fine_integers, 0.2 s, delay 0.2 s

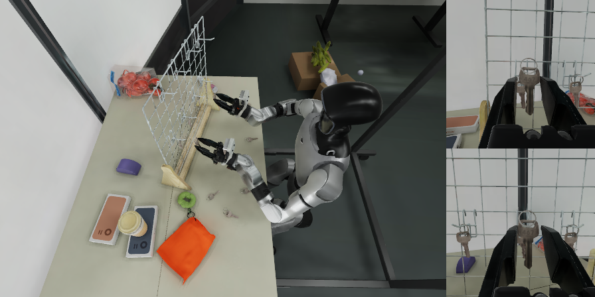R 364 -180 259, 91 -14 40, -15 -99 0, 24. L 398 26 256, 90 -16 41, -18 -98 0, 24. Camera 276 420 885, 6 -52 -85, -99 -11 0
36377,-18008,25864,16530,-1285,25199,2366,39800,2606,25612,16211,-1441,25109,2383

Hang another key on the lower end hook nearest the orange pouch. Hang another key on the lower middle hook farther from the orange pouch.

37848,-18194,25041,16570,-1249,25169,1886,41281,2499,24862,16239,-1510,25062,1932
